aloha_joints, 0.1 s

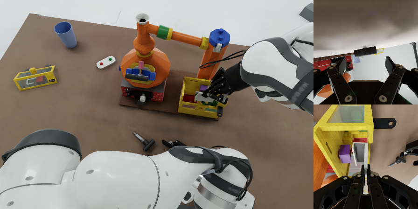R joints 54 1 -34 -121 38 127 89, 514 -102 170, 0 51 -86, -100 0 0, 6. L joints -60 38 -18 -99 50 73 37, 329 38 32, 43 83 -36, -84 51 19, 81. Camera 140 4 763, 45 8 -89, 19 -98 1
[-1.055, 0.656, -0.306, -1.726, 0.878, 1.274, 0.646, 0.92, 0.939, 0.013, -0.585, -2.105, 0.660, 2.213, 1.559, 0.07]

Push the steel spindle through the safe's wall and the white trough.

[-1.055, 0.656, -0.306, -1.726, 0.878, 1.274, 0.646, 0.92, 0.938, 0.022, -0.588, -2.100, 0.662, 2.210, 1.556, 0.00]
